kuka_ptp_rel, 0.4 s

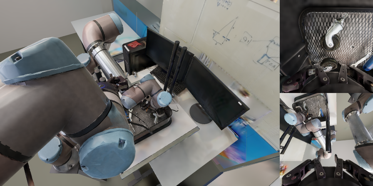R joints 56 -92 60 -2 -57 -159, 313 -197 590, -27 85 -46, -95 -30 0, 55. L joints 43 -56 83 -91 -84 -168, 495 21 61, -22 40 -89, -87 -50 -1, 61. Camera 438 -502 941, -1 58 -81, 100 2 0

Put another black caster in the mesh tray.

R: GRIP(54.8)
L: PTP_REL {A1 0.01, A2 0.07, A3 0.06, A4 -0.09, A5 0.02, A6 0.01}
L: GRIP(25.6)
